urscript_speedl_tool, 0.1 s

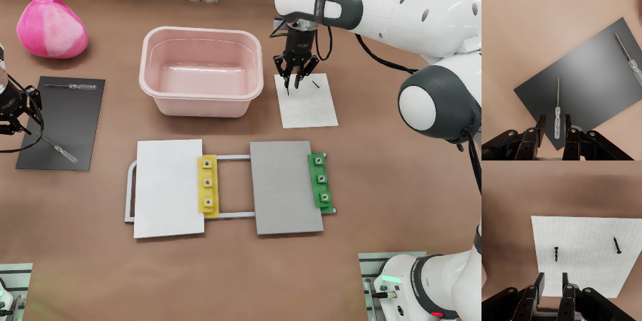R 242 802 584, 4 91 -41, 99 1 11, 25. L -443 742 371, 0 100 0, 56 -1 83, 27. Camera 859, 9 92 37, 99 -10 0

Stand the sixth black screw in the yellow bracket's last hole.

speedl(in_tool([0.018, -0.001, 0.032, 0.00, 0.00, 0.00]), a=5) # right
rq_move(180) # right
speedl(in_tool([0.000, 0.000, 0.000, 0.00, 0.00, 0.00]), a=5) # left
rq_move(172) # left
